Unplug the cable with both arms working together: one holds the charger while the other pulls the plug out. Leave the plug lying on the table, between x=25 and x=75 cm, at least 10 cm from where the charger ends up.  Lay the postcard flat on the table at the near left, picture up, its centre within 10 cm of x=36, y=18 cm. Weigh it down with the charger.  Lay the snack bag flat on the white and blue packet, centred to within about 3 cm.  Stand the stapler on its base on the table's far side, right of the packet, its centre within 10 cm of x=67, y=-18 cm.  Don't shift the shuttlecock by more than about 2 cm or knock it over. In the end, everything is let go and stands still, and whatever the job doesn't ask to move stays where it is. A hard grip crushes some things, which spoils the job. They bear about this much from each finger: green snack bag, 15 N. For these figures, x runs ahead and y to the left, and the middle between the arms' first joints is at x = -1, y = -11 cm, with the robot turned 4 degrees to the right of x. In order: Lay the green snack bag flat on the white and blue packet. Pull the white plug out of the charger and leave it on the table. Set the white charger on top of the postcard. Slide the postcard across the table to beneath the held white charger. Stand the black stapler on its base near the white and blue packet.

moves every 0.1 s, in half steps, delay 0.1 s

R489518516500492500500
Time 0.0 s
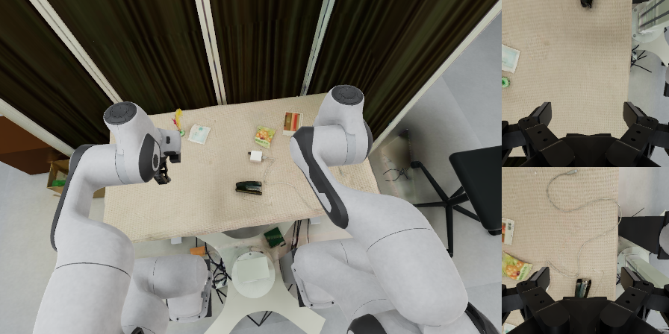C566 R552698347499600501510501401085e563615229 L429696338500600504510504401085e440615217

R480536533500484500500
R472552546500478500500
R473550548500478500500
R473544545500478500500
R472546546500478500500
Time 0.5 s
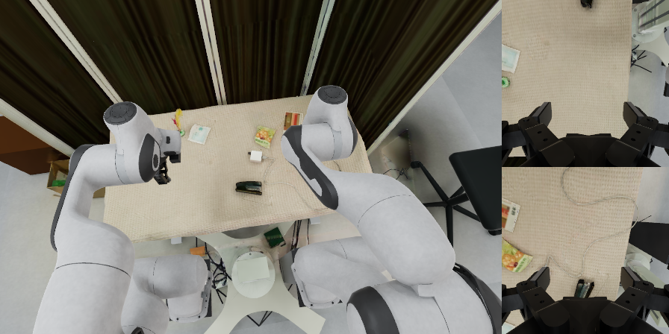C566 R546708355499600501526501403085e563610241 L429696338500600504510504401085e440615217

R473548548500480500500
R475548546500480500500
R473546545500478500500
R472546546500478500500
R473548548500478500500
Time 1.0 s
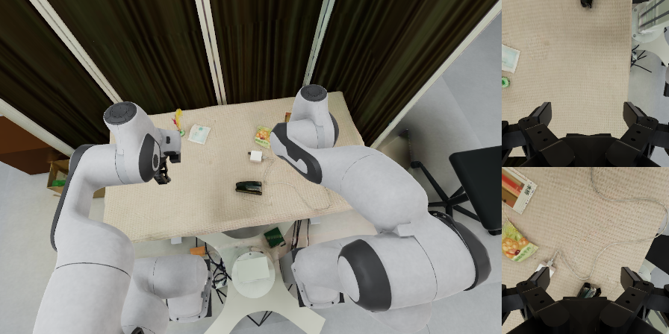C566 R539720366499600500545501411085e561607260 L429696338500600504510504401085e440615217

R475548546500478500500
R475548546500478500500
R473546545500478500500
R473546548500480500500
R473548548500480500500
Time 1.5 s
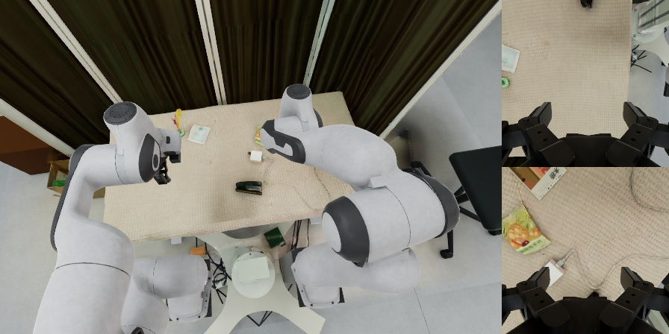C566 R532732377499600500562501422085e557608279 L429696338500600504510504401085e440615217

R472550546500478500500
R472548546502478499500
R472548546502478499500
R473548545499478498500
R475548546499478498500
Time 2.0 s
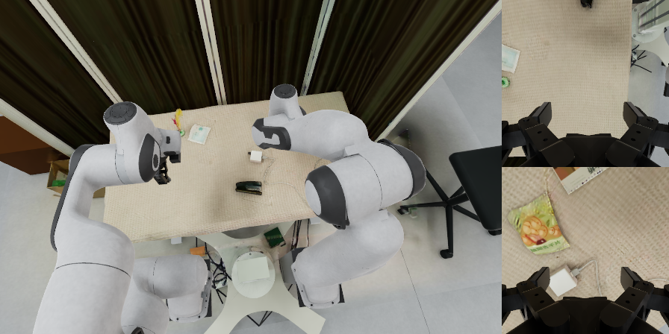C566 R525745388499600500577501436085e552614296 L429696338500600504510504401085e440615217

R474546549500478500500
R472548546500478500500
R472548543500480500500
R484530529500488500500
R489524526500490500500
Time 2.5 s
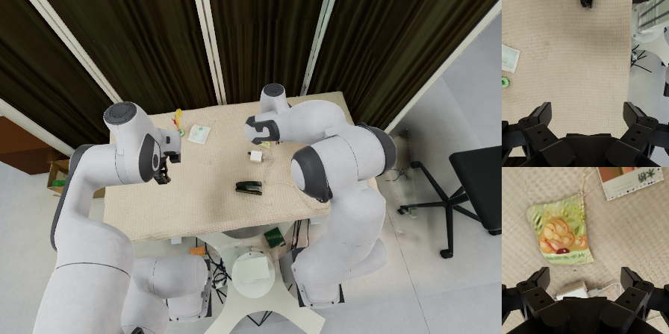C566 R518756399500600500587500451085e547622310 L429696338500600504510504401085e440615217

R490522523500488500500
R485528526500488500500
R487524520500492500500
R492514516500494500500
R494512515499492498500
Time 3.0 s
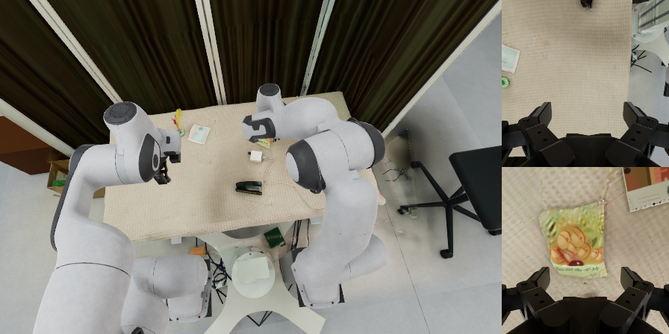C566 R515762404499600500591501459085e546627316 L429696338500600504510504401085e440615217

R494516512499494498500
R496514511500496500500
R494510509500496500500
R494510512500494500500
R494514512
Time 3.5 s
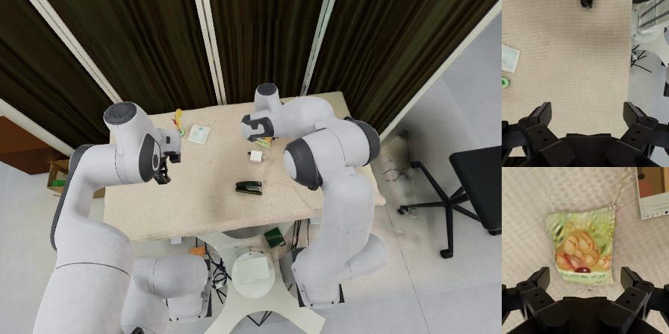C566 R513764407500600500593500464085e545630319 L429696338500600504510504401085e440615217

R498510507
R500504503
hold
hold
hold
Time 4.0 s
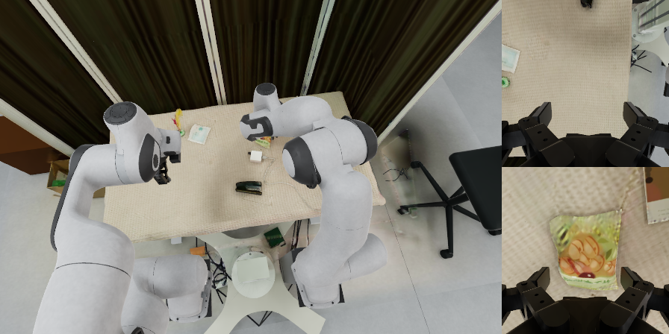C566 R513766408500600500594500465085e545632321 L429696338500600504510504401085e440615217

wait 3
R504514502500498500500
R508526501
R507528502
R501520502
R498512501
R498514501
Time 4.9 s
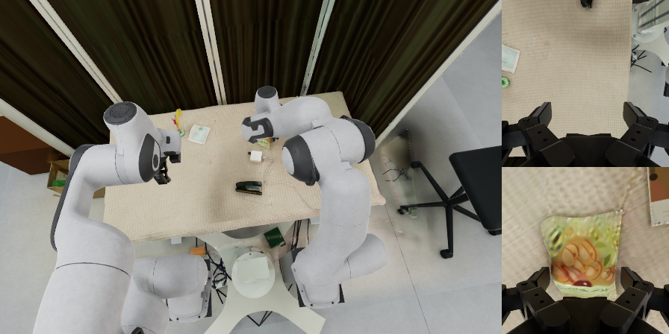C566 R514770408500600499594500465085e545634323 L429696338500600504510504401085e440615217

R500516503
R500516503
R501508502
hold
R501500502502500499494
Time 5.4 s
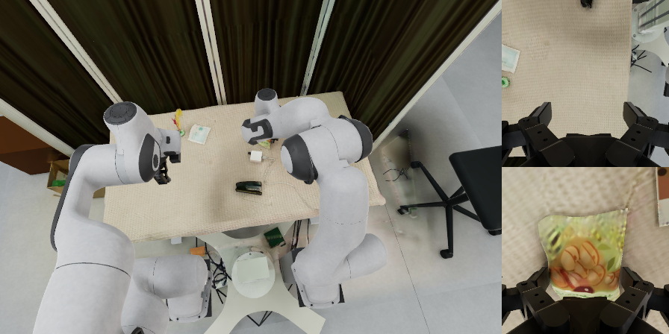C566 R514774408500600499594500466085e544635324 L429696338500600504510504401085e440615217

R500500500502500499494
hold
hold
hold
hold
hold
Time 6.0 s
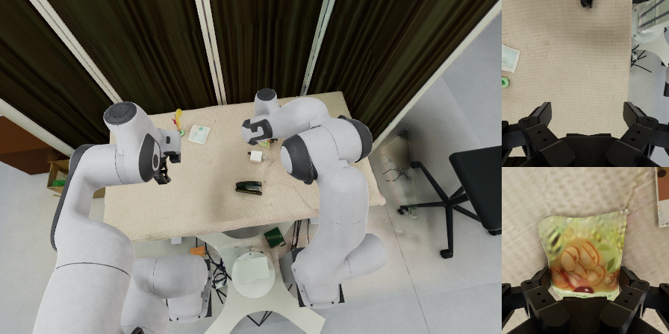C566 R514774408500600500594500466079e544635324 L429696338500600504510504401085e440615217

hold
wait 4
R500484500
R500468500
R500454500
R499456498
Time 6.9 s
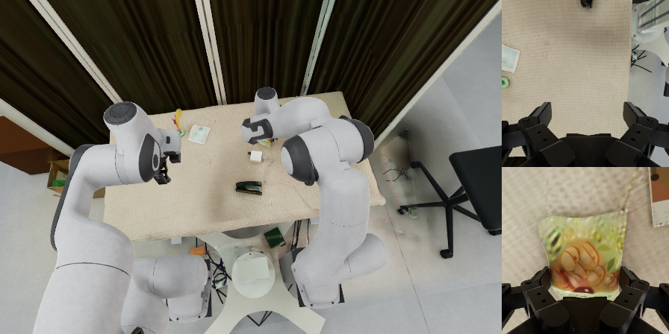C566 R514770408500600501594500465079e544633322 L429696338500600504510504401085e440615217

R499464498
R499468498
R498480501
R498492501
hold
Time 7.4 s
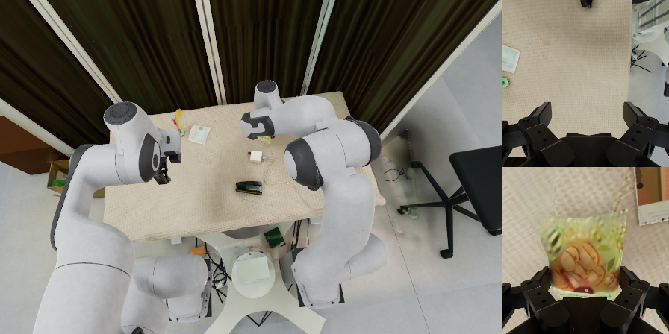C566 R514762408501600500594500465079e545629319 L429696338500600504510504401085e440615217

hold
hold
hold
hold
hold
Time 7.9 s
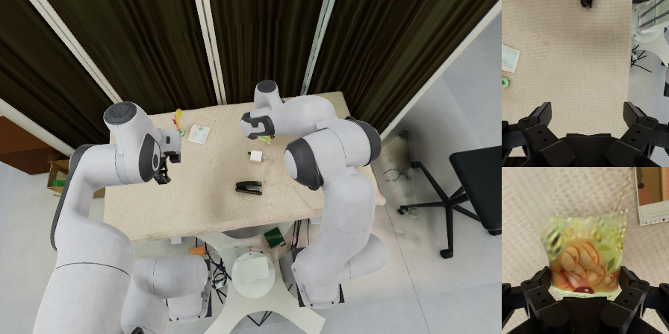C566 R514762408500600500594500466079e545630319 L429696338500600504510504401085e440615217

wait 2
R474500502498514501500
R446500505498528501500
R424500509498532501500
R426500511498534501500
R436500511500536503500
R437500512498536501500
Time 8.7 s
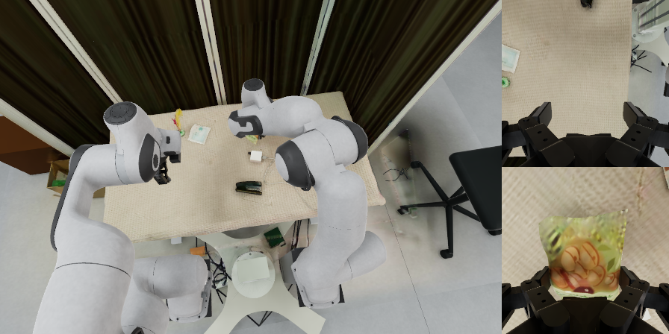C566 R499762409498600499582501442079e539633321 L429696338500600504510504401085e440615217

R430500510498536501500
R428500511498536501500
R431500511498536501500
R433500510498536501500
R431500511498536501500
